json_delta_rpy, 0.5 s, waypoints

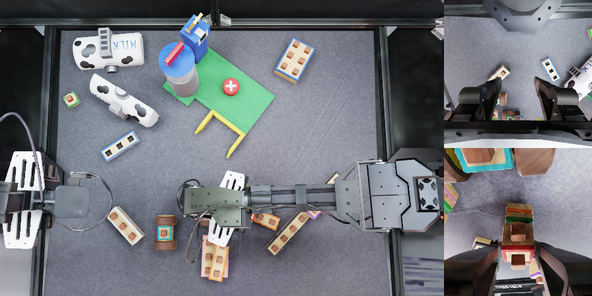R -52 -74 53, -14 -49 -86, 96 -26 0, 31. L -11 307 200, 0 -3 -100, 100 0 0, 53. Camera 2 -9 844, 12 0 -99, 0 -100 0

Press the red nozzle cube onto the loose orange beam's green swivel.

{"right": {"position": {"x": -0.2, "y": 2.1, "z": 2.2}, "rotation": {"roll": 0.2, "pitch": 0.2, "yaw": 0.3}, "grip": 0.00}, "left": {"position": {"x": 1.5, "y": -0.4, "z": -3.0}, "rotation": {"roll": 1.0, "pitch": -0.4, "yaw": 0.2}, "grip": 1.00}}
